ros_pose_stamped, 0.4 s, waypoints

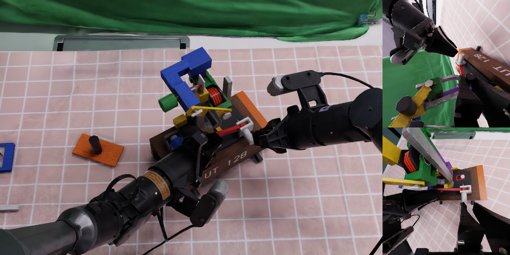R 407 -99 121, 27 57 -77, 49 -77 -40, 24. L 384 -11 122, 69 -63 -36, -20 31 -93, 15. Camera -1 14 861, 49 1 -87, 3 -100 0
right_pose: {position: {x: 0.4068, y: -0.0994, z: 0.1213}, orientation: {x: -0.919, y: -0.208, z: -0.208, w: 0.264}}
right_gripper: {position: 0.0236}
left_pose: {position: {x: 0.3839, y: -0.0111, z: 0.1225}, orientation: {x: -0.296, y: 0.769, z: -0.506, w: 0.256}}
left_gripper: {position: 0.0150}

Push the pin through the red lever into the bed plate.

right_pose: {position: {x: 0.4058, y: -0.1010, z: 0.1213}, orientation: {x: -0.919, y: -0.207, z: -0.207, w: 0.263}}
right_gripper: {position: 0.0248}
left_pose: {position: {x: 0.3838, y: -0.0112, z: 0.1225}, orientation: {x: -0.296, y: 0.768, z: -0.507, w: 0.256}}
left_gripper: {position: 0.0141}
